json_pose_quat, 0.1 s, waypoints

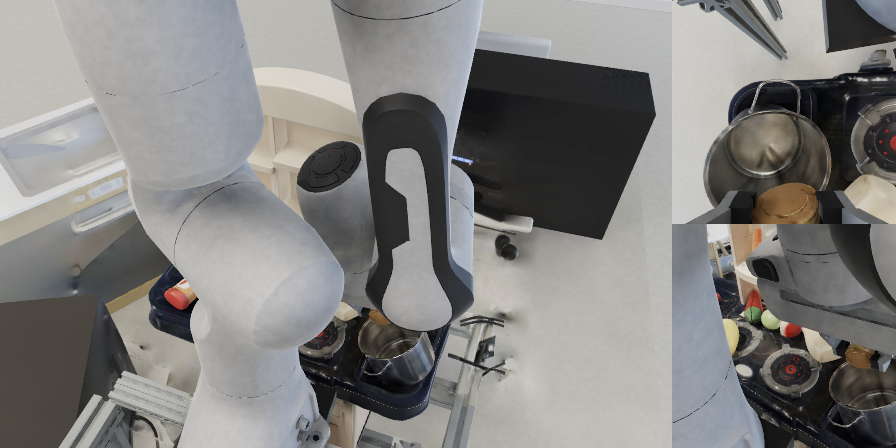R 149 -119 90, 16 -20 -97, 13 98 -18, 32. Camera -337 -205 732, 69 21 -70, 29 -96 0
{"arm": {"position": [0.149, -0.119, 0.090], "rotation": [0.087, 0.055, 0.990, -0.097], "gripper": 0.032}}

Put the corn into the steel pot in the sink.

{"arm": {"position": [0.147, -0.123, 0.085], "rotation": [0.075, 0.060, 0.991, -0.093], "gripper": 0.028}}
